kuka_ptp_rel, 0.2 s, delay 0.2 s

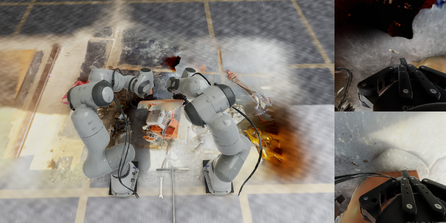R joints -128 -29 149 -122 42 133 -159, 472 -72 38, -21 19 -96, -49 -87 -6, 0. L joints 25 34 -42 -123 23 130 143, 459 148 28, -30 0 -95, 10 -99 -3, 0. Camera -193 16 1232, 46 0 -89, -2 -100 -1

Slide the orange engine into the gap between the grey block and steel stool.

R: PTP_REL {A1 -0.15, A2 -0.39, A3 0.15, A4 -0.19, A5 1.33, A6 0.01, A7 -0.17}
L: PTP_REL {A1 -0.56, A2 0.51, A3 0.04, A4 0.66, A5 -0.13, A6 -0.65, A7 -0.25}
